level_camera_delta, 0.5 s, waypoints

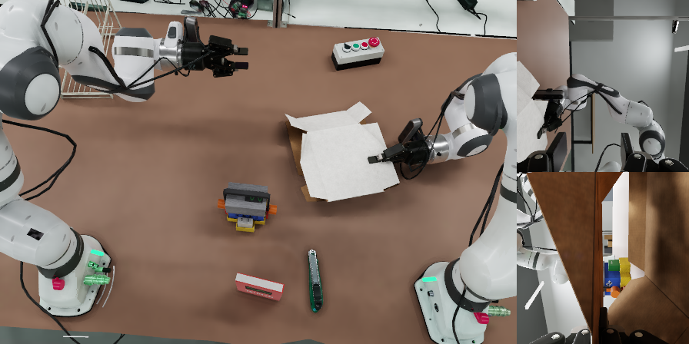R 358 1028 530, -98 0 -19, 0 100 0, 4. L -31 805 730, 100 0 -6, 0 -100 1, 53. Camera 1110, 1 90 43, 100 -1 0

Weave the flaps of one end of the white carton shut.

R498460502500500500496 L500500500500500500501
